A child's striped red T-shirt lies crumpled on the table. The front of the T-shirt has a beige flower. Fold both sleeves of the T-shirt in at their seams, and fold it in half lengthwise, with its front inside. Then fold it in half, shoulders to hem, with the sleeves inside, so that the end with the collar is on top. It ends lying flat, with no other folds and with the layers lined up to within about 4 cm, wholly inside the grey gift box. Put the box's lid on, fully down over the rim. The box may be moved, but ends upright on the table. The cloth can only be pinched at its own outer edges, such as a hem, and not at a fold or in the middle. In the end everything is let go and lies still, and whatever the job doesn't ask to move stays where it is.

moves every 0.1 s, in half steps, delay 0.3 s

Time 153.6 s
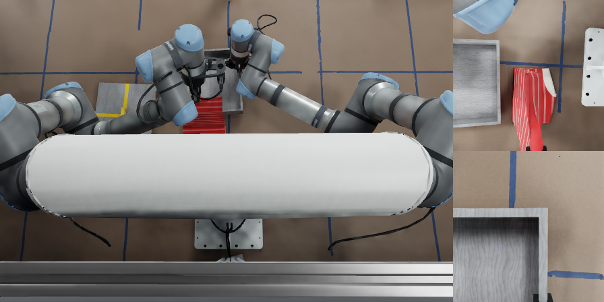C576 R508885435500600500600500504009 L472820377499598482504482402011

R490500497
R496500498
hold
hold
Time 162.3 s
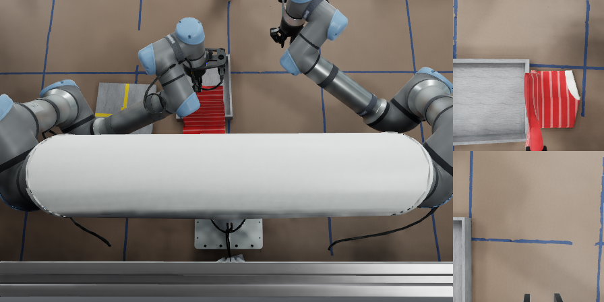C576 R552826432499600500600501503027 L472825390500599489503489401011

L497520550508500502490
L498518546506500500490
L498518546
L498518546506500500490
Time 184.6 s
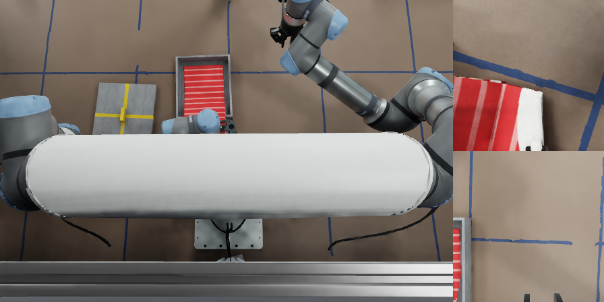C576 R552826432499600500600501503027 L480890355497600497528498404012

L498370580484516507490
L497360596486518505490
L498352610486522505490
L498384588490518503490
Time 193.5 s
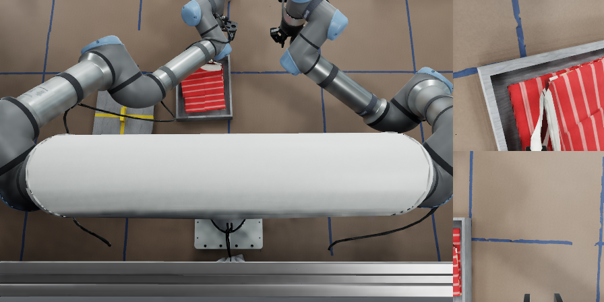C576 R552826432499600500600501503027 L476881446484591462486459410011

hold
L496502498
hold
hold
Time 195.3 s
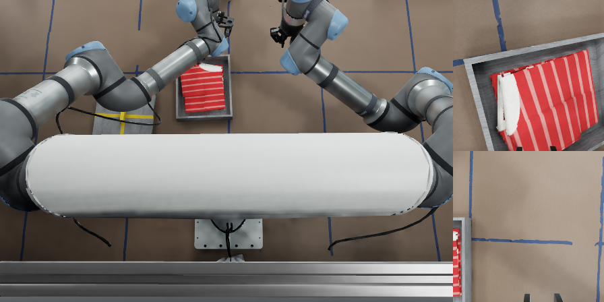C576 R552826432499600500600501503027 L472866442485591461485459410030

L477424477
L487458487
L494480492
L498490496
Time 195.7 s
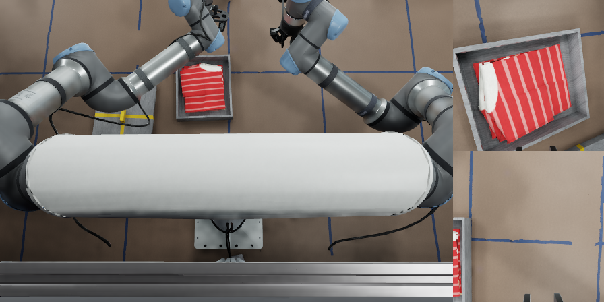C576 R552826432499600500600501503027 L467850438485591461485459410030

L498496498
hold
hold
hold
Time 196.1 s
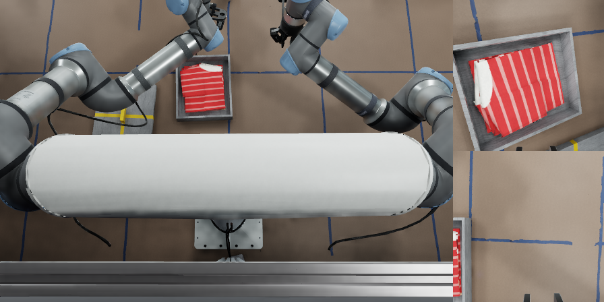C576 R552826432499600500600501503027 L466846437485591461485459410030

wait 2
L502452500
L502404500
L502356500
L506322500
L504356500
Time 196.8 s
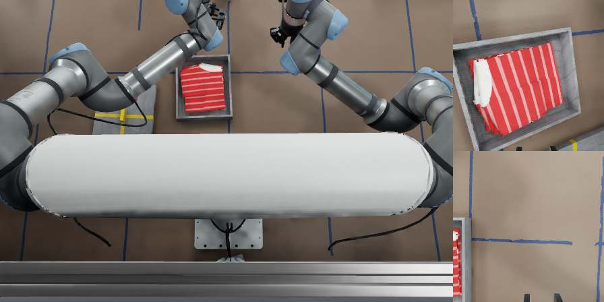C576 R552826432499600500600501503027 L466844436485591461485459410030

L504348498
L504340498
L504372498
L504406498
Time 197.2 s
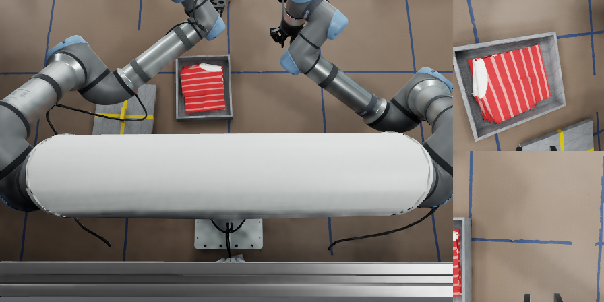C576 R552826432499600500600501503027 L466827437485591461485459410030

L504444500
L504470500
L502486500
hold
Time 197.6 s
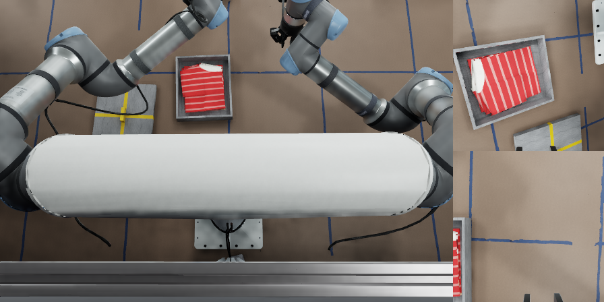C576 R552826432499600500600501503027 L466811436485591461485459410030

L502506500
L500510500
L500510500
L500510500
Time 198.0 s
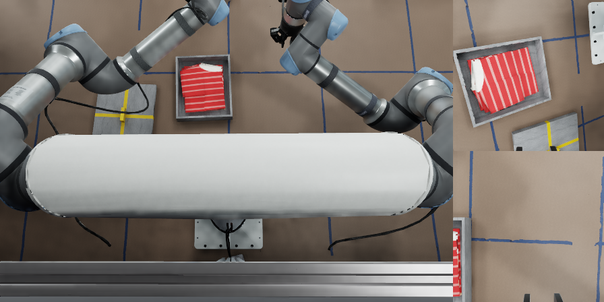C576 R552826432499600500600501503027 L466808436485591461485459410030

L500510500
L498510498
L498506498
hold
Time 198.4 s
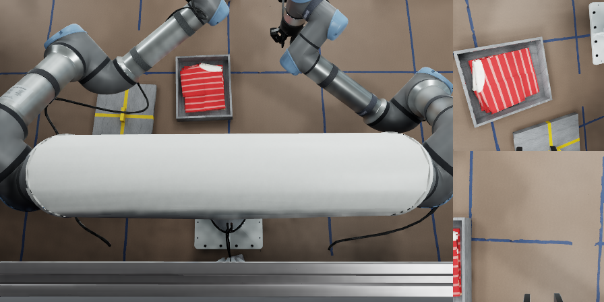C576 R552826432499600500600501503027 L467808437485591462485460410030

hold
hold
hold
hold
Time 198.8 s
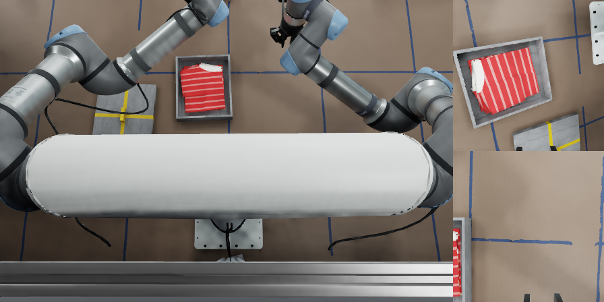C576 R552826432499600500600501503027 L466809436485591461485459410030

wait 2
L500500502500498502500
L494510502502496502500
L486522505504492504500
L478540505506488506500
L464562504508482508500
L454580502510478509500
L444598501513472511500
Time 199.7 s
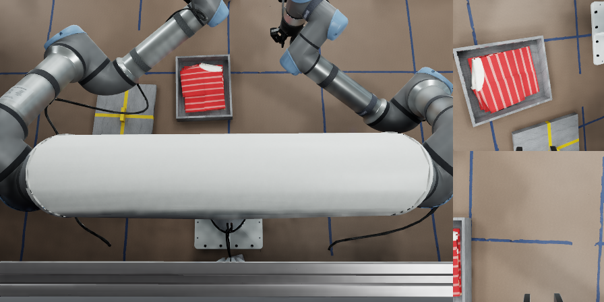C576 R552826432499600500600501503027 L466810437485591461487459409030

L434610497515468513500
L424622494517462515500
L415632488519458515500
L407638483521454515500
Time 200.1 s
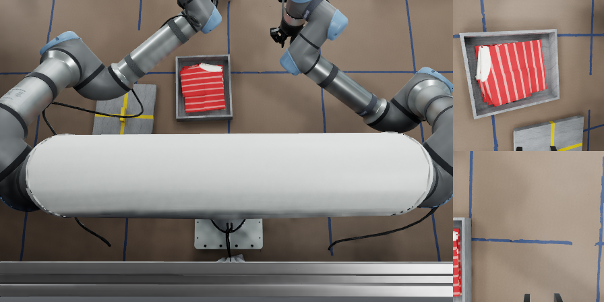C576 R552826432499600500600501503027 L459820437485592464499464407030

L399642475523450515500
L392644467525446515500
L388642460525442515500
L383638450527440513500
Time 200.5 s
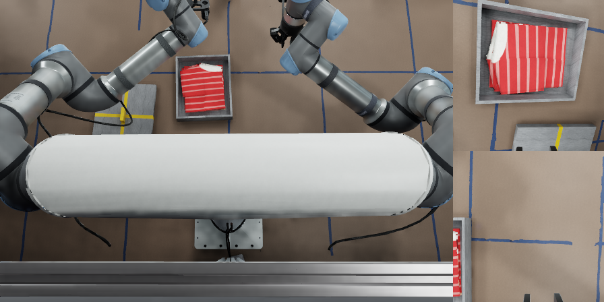C576 R552826432499600500600501503027 L450834436484593468516470406030

L381632442527436511500
L380624434527436511500
L380614426526434509500
L382604420526432507500
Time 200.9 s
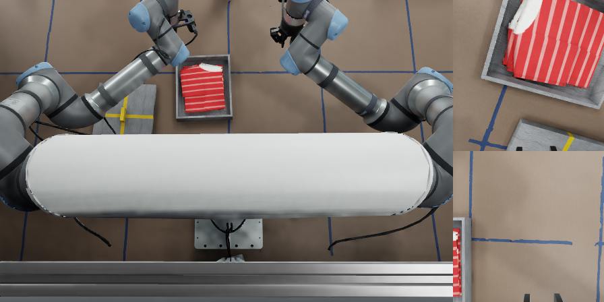C576 R552826432499600500600501503027 L437851432485596474539482410030

L383592414526432505500
L387580410524432503500
L391566405524432501500
L397554403522434499500
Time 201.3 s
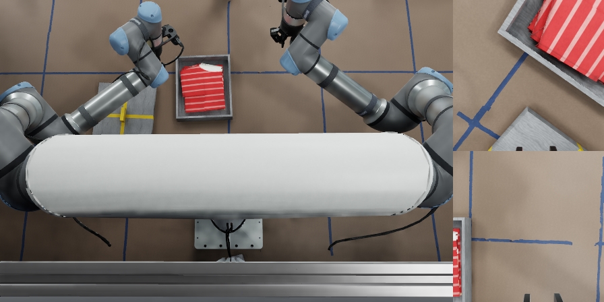C576 R552826432499600500600501503027 L422866424487597481563494423030

L403540403520436497500
L411530404520438495500
L417518408518440495500
L425510412516442493500
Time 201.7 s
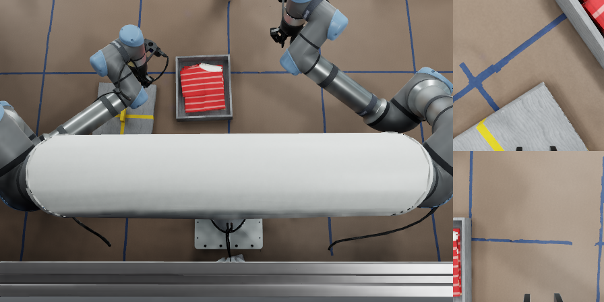C576 R552826432499600500600501503027 L409875413490599488583501444030

L434502417514446493500
L442496423512452493500
L450492430510456493500
L459490438510462493500
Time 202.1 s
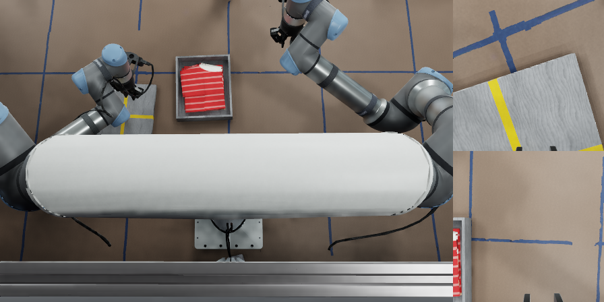C576 R552826432499600500600501503027 L398878402494600494594503467030

L467488448508468494500
L476490459506476494500
L482490471504482496500
L491494480502490498500
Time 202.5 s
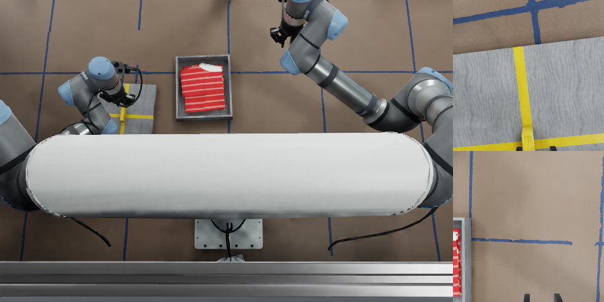C576 R552826432499600500600501503027 L391877394498600498599502485030

L495496488502494498500
L500496494
L500498496
hold
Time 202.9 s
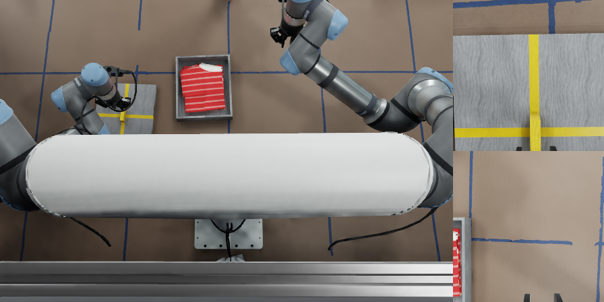C576 R552826432499600500600501503027 L389876390500600499600500494030

hold
hold
hold
hold
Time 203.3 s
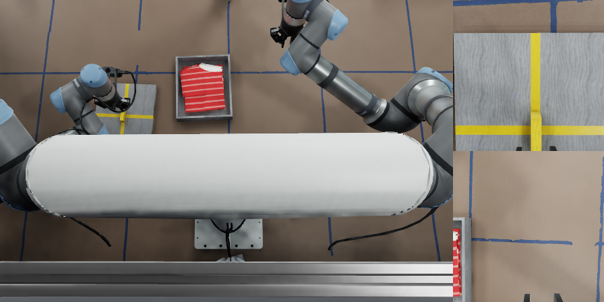C576 R552826432499600500600501503027 L388876389500600500600500495030

hold
L502512500500500500506
L502522500500500500506
L502532502500500500506
L500538502500500500506
L500538502
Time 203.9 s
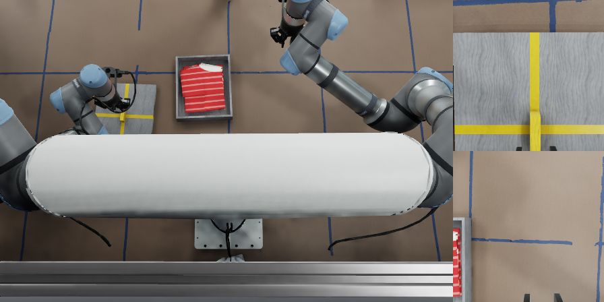C576 R552826432499600500600501503027 L389876389500600500600500495030

L500538502
L500534500
L500532500
L502528500
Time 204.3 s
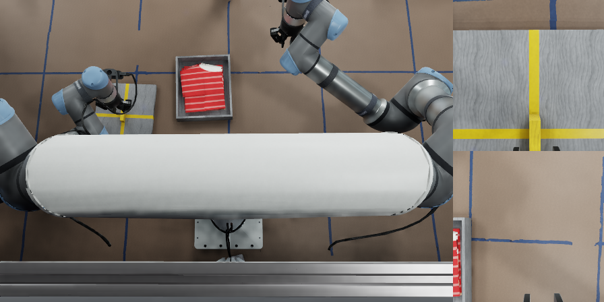C576 R552826432499600500600501503027 L389880389500600500600500495036

L502526502
L500524502
L500522502
L500520502
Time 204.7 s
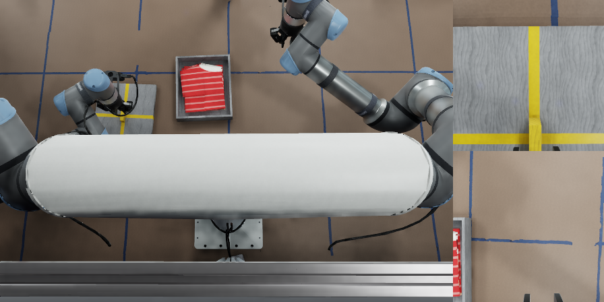C576 R552826432499600500600501503027 L389884389501600500600499494036

L500516500
L500516500
L500514500
L500514502
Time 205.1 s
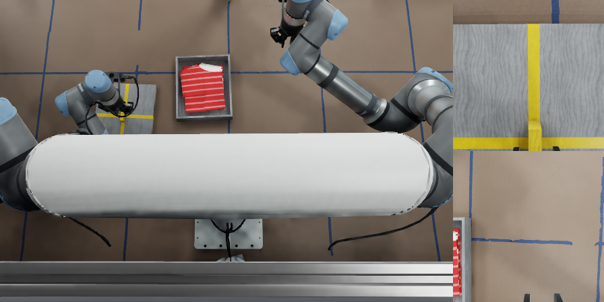C576 R552826432499600500600501503027 L389886389501600500600499494036

L500512502
L500512502
L500510500
L500510500
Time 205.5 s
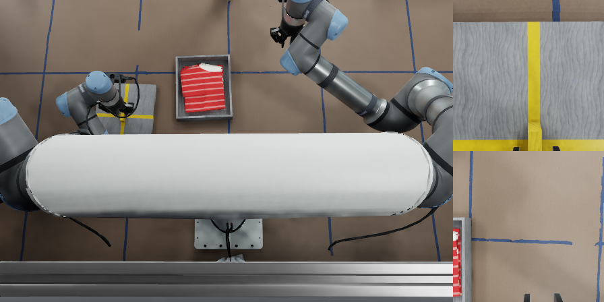C576 R552826432499600500600501503027 L389888389501600500600499494036

L498510500
L498510502
L498508502
L500508502
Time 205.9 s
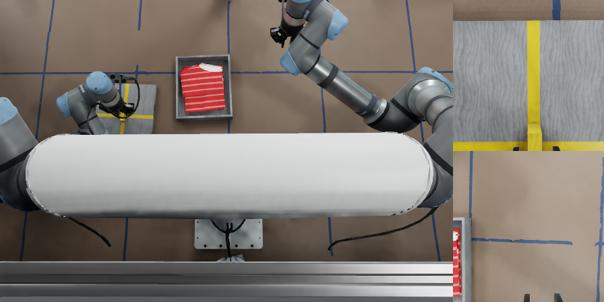C576 R552826432499600500600501503027 L389889389501600500600499494036

L500508502
L500510500
L500506500
hold
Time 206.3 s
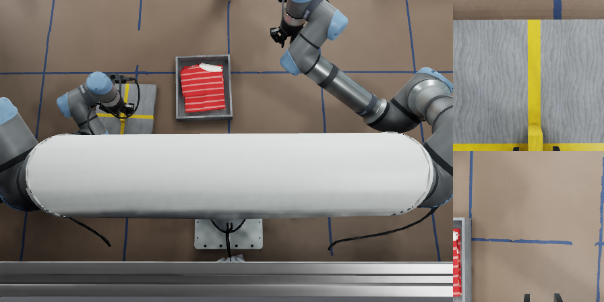C576 R552826432499600500600501503027 L389890389501600500600499494036

L500502500500498500463
L498500502500498500463
L498500502500498500463
hold
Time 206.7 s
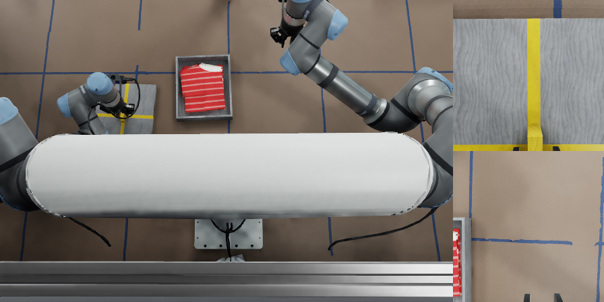C576 R552826432499600500600501503027 L389890389501600500600499495036

L498500502500500500477
L498500500500500500485
L498500500500500500485
L500500500500500500485
